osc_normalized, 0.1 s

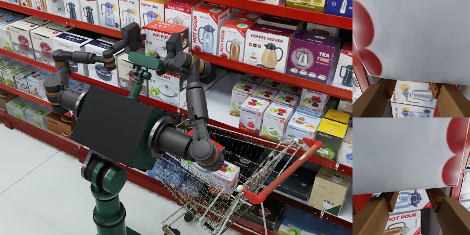R 739 101 449, 96 22 18, -19 0 98, 30. L 732 333 443, 99 -7 11, 11 -1 -99, 32. Base. Head 0 30. Camera -826 -907 1237, 69 46 -56, 55 -83 0

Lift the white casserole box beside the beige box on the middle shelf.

[0.006, 0.022, 0.006, 0.000, 0.000, 0.000, 0.17, -0.001, 0.017, 0.001, -0.002, -0.001, -0.006, 0.14, 0.000, 0.000, 0.000, 0.000, 0.000]
